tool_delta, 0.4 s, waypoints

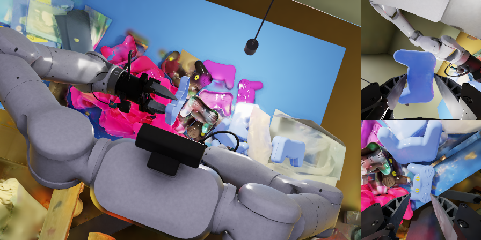R 86 1614 121, -3 99 10, 52 10 -85, 40. L -16 1318 251, 92 -12 -37, -6 90 -43, 57. Camera 1699, 0 99 15, 100 0 0

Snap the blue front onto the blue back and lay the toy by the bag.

R498507565489498509529 L500500500500500500459
